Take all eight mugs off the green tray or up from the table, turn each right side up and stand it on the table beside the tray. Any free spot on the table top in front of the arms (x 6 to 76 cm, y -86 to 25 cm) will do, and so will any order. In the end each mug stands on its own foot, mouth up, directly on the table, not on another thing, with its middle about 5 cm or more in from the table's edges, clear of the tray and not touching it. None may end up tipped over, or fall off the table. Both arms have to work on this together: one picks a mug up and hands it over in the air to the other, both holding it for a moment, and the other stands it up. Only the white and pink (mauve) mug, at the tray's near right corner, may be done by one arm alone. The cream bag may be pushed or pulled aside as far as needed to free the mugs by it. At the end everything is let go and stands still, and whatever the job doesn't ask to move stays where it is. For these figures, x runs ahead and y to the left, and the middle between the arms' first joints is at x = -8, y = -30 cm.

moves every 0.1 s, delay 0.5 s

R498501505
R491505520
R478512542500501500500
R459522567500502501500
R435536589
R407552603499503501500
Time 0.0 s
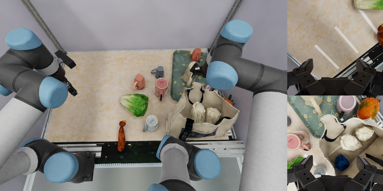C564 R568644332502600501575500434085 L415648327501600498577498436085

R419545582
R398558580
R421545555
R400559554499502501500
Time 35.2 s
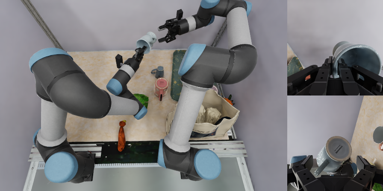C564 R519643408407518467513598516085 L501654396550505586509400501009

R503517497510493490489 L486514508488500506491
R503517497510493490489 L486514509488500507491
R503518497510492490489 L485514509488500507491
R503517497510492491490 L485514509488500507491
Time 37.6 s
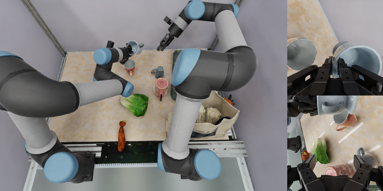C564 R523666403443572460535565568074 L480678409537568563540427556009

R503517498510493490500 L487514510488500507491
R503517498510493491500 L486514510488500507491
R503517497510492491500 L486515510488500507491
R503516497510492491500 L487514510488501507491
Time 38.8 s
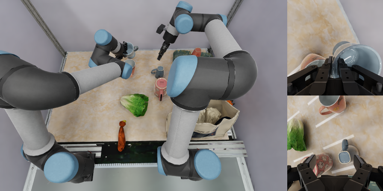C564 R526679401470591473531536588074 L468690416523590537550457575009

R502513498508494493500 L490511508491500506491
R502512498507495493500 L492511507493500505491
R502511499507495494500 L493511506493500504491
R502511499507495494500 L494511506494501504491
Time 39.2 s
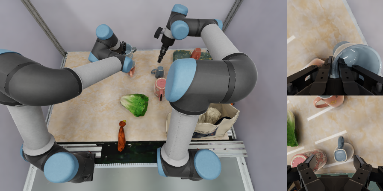C564 R526682400477595479528528592074 L465694418518594529552466578009

R502511499506495494500 L494511506494501503491
R502510499506495494500 L494511506495501503491
R502509499506496494500 L495510505495500503491
R502508499505496495500 L496508505496500503491
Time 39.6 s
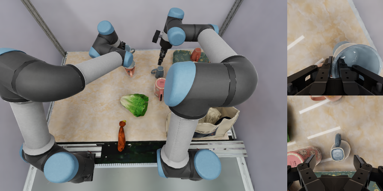C564 R527685399484597484525519595074 L462697420513597521553475581009

R501507499504497496500 L498508504497500502491
R501507499504497496500 L499508503
R501506499504497497500 L500507502
R501506499504497497500 L500507502
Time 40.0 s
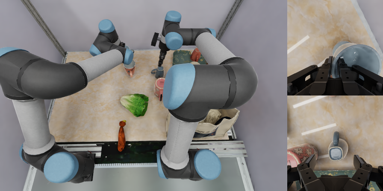C564 R527687399489599489522513597074 L460700421511598516554481582009

R501506499503497497500 L500506501
R501505499503497497500 L501506502
R501505500503498498500 L501505501
R501504500502498498500 L501505501
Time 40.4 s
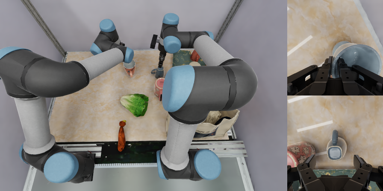C564 R528689399493599492520509598074 L460702421509599514555484582009

R501504500502498498500 L501505501
R500504500502498498500 L500505500499500500491
R500503500502498498500 L500505500
R500503500 L500505500
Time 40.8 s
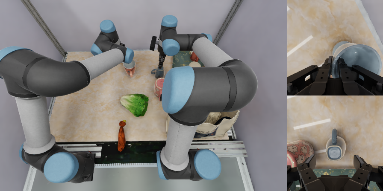C564 R528690399496600495518506598074 L459703422509599513555484582009

R500503500502499499500 L501505500
R501503500502499499500 L501504501
R501503500502499498500 L501504501
R501503500502499498500 L501504501
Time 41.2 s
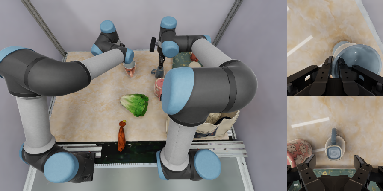C564 R528691398497600497516504599074 L459705422509599513554484582009

R501503500502498498500 L501503501
R500503499 L502503501
R500503500 L502503501
R500502500 L502502500
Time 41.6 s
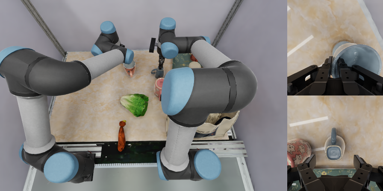C564 R528692398498600498515502599074 L459706422509599512554485583009

L501502500
L501501500
hold
R500507499 L501501500500500501525
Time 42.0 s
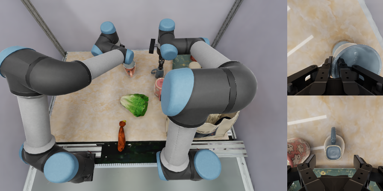C564 R528692398500600500514500599074 L459706422509599512554485583009

R501512498501499500500 L501501500500500501525
R501518497 L501500500500500501525
R501522496501498501500 L501500500500500500525
R501525497 L501499500499500500519
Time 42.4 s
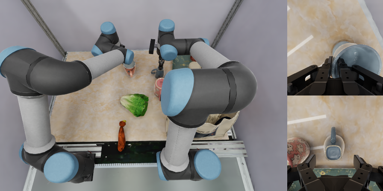C564 R528692398500600500514500599074 L459707422509599513554485582009

R501527498 L501499500
R501527499
R501526500
R502526500
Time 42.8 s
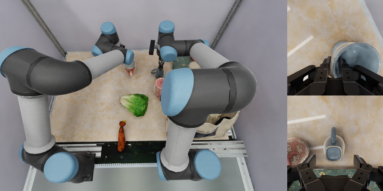C564 R528695398500600501513499599074 L459707422508599513555485582031

R502526500
R502527500
R502525500
R502519500499501500489
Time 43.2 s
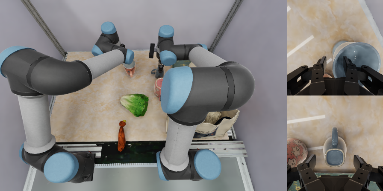C564 R528700397499600502511498599074 L459707422508599512555486583034

R502513500499501500489
R502508500499501500484
R502505500499500500484
R502503500500500500489
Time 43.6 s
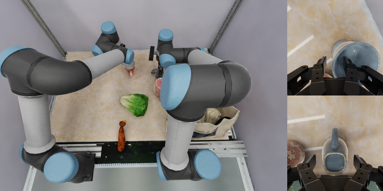C564 R528706397499600502511498599074 L459707422508599512555486583034

R502502500500500500490
R501500500500500500460
R501499500500500500460
R498484499497502502460 L500484499501500500540
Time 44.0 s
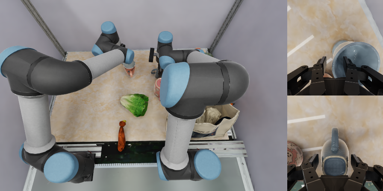C564 R528708397499600501512499599063 L459707422508599512555486583034

R495468498494503504460 L500468498502501499540
R490462497490505507460 L502460493505502496540
R486460498487507509490 L503456489508503492540
R481462498483509512490 L505460482512504487540
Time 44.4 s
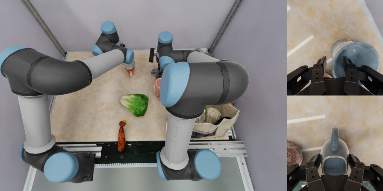C564 R528709398499600501512499599055 L459707422508599512555485583034

R477465497480511514490 L507464477515505484525
R474467497477512516490 L507468474517506481511
R473469496476513517490 L507471472518507480511
R472470496475514517490 L507472470519507479505
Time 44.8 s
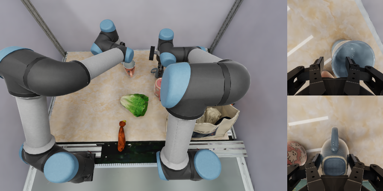C564 R527704397496600495514506599055 L459701421510599514555483582059

R472471496475514517490 L507473470520507479500
R472471497474514517490 L507473469520507479500
R472471497474514518490 L507473469520507479500
R472471497474514518490 L507473468520508479500
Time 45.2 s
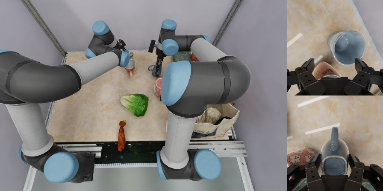C564 R522696395484596478521525594055 L462693416524594525555465576084

R471470497474514518490 L507473468520508479500
R471470497474514518490 L507473468520508479500
R471470497474514518490 L507473468520507479500
R472470498474514518490 L506473468520507479500
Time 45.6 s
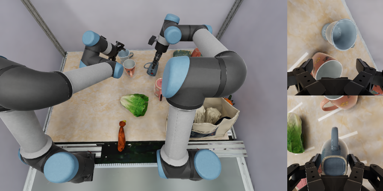C564 R515690394468586461527548584055 L464687410541583538551444566085

R472471498474514518490 L506475468520507479500
R472471498474514518490 L506476468519507479500
R472471499474514517490 L506477468519507479500
R472471499474514517490 L506477468519507479500
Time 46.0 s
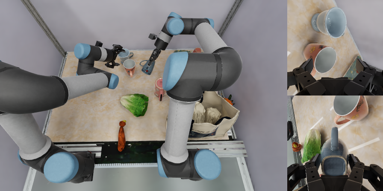C564 R507683392449567446526572565055 L467680402558565549542424549085

R472471499474514517490 L506477467519507479500
R473471499474514518490 L506477467519507479500
R473471499474514518490 L506477467519507479500
R473471499475514518490 L506478467519507479500
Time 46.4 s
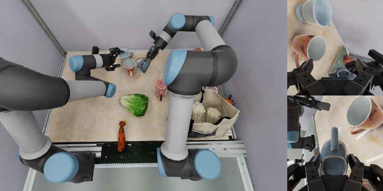C564 R502677391436549441522586546055 L468675395569547555532412535085

R473471500475514518490 L506478467519507479500
R479477501481510513490 L504484474515506484500
R486484501487507509490 L503489482510504489500
R491490501493504505490 L502494489506503494500
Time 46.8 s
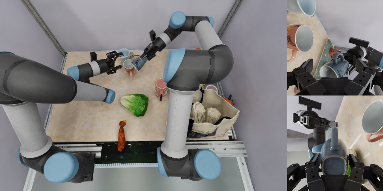C564 R494670390423522441512597520055 L471668387580522556515402516085

R494494500497502502490 L501497495503502497500
R496496500 L501498498
R497497500
R497497500
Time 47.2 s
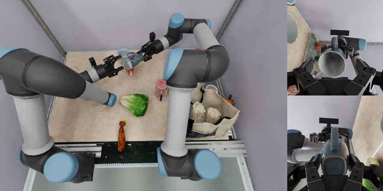C564 R490665390416503446502600503055 L472664381584504554503400503085

R498498500
R499498500
hold
hold
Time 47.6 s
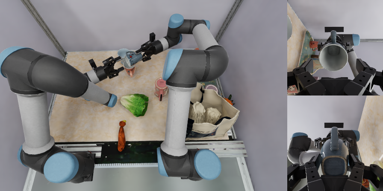C564 R489664390415500447500600500055 L472664380585500553500400500085

hold
hold
L505500503
L510501506
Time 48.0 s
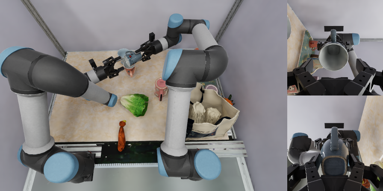C564 R488664390415500447500600500055 L472664380585500553500400500085

L515501509
L518502511
L521502512
L522502512
L523502512
L523501511
L518501508500501500491
L513501505500501500491
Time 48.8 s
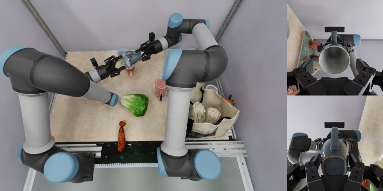C564 R488664390415501447500600501055 L475664382585500553500400500085

L508501503500501500485
L505501501500500500485
L503501500500500500484
L502501499500500500488
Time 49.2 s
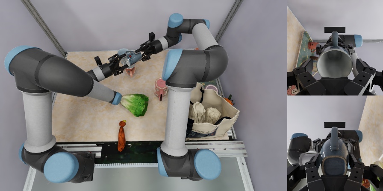C564 R488664390415501447500600501055 L480664386585500553500400500085

L501501499500500500460
L500501499500500500460
L499501499500500500460
L499501499500500500460
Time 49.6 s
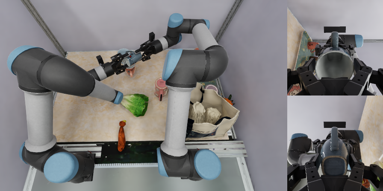C564 R488664390415501447500600501055 L481664386585500553500400500072

R500500500499500500520 L499501499500500500460
R500500500499500500520
R505503502500500499520 L495503498499500501490
R511505503500501498520 L490505496498500502490
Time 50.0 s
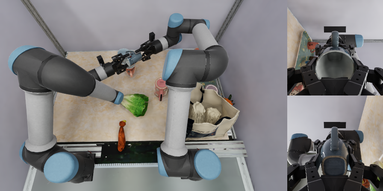C564 R488664390415501447500600501055 L482664386585500553500400500067

R516508505501501496515 L486508495497500504490
R518509506501501496500 L482508494497500504490
R519510502502502491500 L479508497495500508490
R519511497503504487500 L478508500494500511490
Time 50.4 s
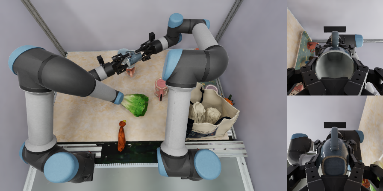C564 R488664390415501447500600500060 L482664386585500553500400500067

R518511494504505483500 L477508502492500514490
R517511489505506480500 L477507506491500517490
R515510486506507478500 L476507508489500520490
R513509486506506479500 L478506508490500519490
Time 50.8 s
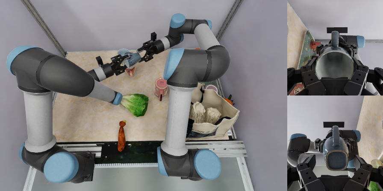C564 R492665391415503448503600501075 L479667385585504553503400503067

R512509485506507478500 L478506509489500520490
R512509485506507478500 L479506509489500520490
R512509484506507477469 L478506510488500521490
R513509483506507476469 L478506510488500521490
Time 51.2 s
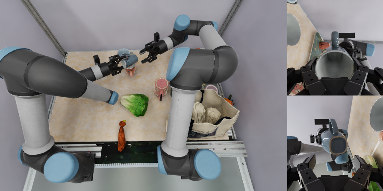C564 R496668390414517452518598504075 L475669386583518552515402510067

R513509483506507476469 L477505510488500522490
R513509483506508476490 L477505511488500522490
R513509483506508476484 L477504511488500522490
R513509483506508476500 L477504511488500522490
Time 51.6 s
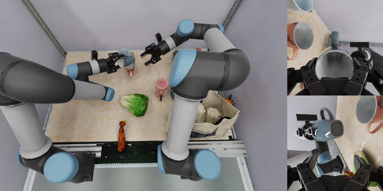C564 R499670386417535458536593507075 L470672389579537549532407520067

R513510483506508475500 L476504512487500523490
R512510482506507475500 L476503512487500523490
R511509484506507477500 L478502511488500521490
R511508484506506477500 L479503510489500520490
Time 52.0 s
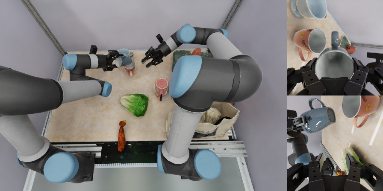C564 R503672382423553465554584509044 L465674391570556543548417530067

R511508484506506477500 L480503510489500520490
R511508483506507477500 L481505510490500519490
R512508483506507476500 L481507510490500519490
R512508483506507476500 L483509509491500518490
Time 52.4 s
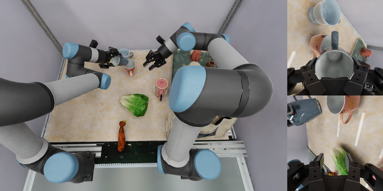C564 R506675378434570473570571509044 L460676394558573536562432539067

R512508482506507476500 L484511509491500516490
R512508482507507476500 L486515508492500514490
R512508482507507476500 L487517507493500513490
R512508483507507475500 L488518506493500512490
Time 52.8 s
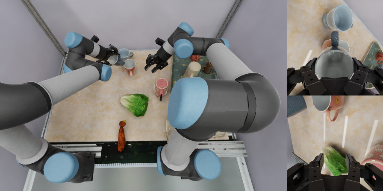C564 R509677374447582480583555508044 L456679397545585528572447545067

R512508483506507475500 L489519506494500511490
R513508483506507477500 L489520506494500511490
R513508482505506479500 L489520506494500511490
R513508482505505481500 L489521506494500511490
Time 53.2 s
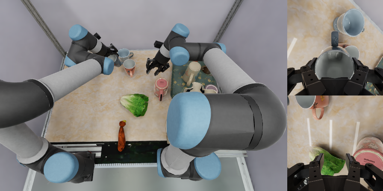C564 R513679370463592487593537506044 L452682398533592521578461549067

R512507482505505483500 L490520506494500510490
R511507482504504487500 L490520506494500510490
R511507482503503490500 L490520506494500510490
R511507482502502493500 L490521505494500510490
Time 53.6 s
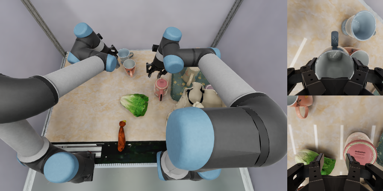C564 R516681366482598494598518501044 L449687400525596515581471551067

R511507482502501495500 L490520505494500510490
R510507483501500496500 L491519505495500509490
R509507484501500497500 L492518505495500509490
R508506486 L493516504496500507490
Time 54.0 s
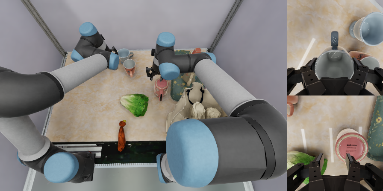C564 R519683362495600498600505498044 L447692401516598510583481552067

R508505487 L494514503497500506490
R508505488 L495513503497500504490
R507504490 L496512502498500503490
R507504491 L497512502
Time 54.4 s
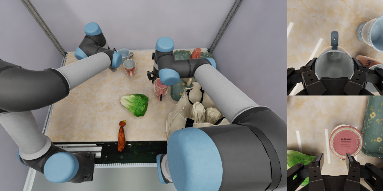C564 R522684358499600499600501497044 L445697402508600505585490553067

R506504492 L498511501
R506504492 L498510501
R505503493 L498508501499500501490
R505503494 L498508501
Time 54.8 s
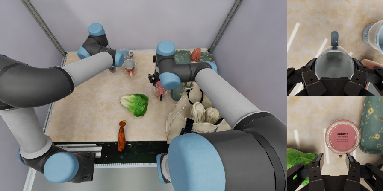C564 R524686354500600499600500497044 L444701403503600502585496553067

R504502495 L498507500
R504502495 L498506500
R504502496 L498505501
R503502496 L498505501
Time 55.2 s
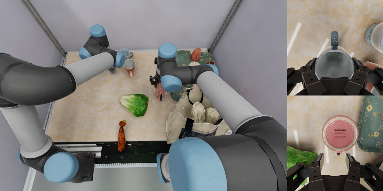C564 R525686352500600499600500497044 L443704403502600501585497553067

R503502497 L498505501500500501490
R503502497 L498504501
R503501497 L498504500
R503501497 L499504500
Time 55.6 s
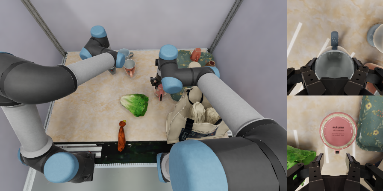C564 R526687351500600499600500497044 L443705403502600500585498553067

R502501497 L499504500
R502501497 L499504500
R502502497 L498504500
R503502497 L498504500
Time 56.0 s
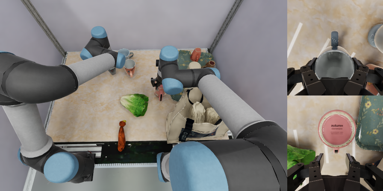C564 R527687350500600499600500497044 L443707403501600500585499552067

R503502498 L498505499499500501490
R503501498 L498505499
R502501498 L498504499
L498504499
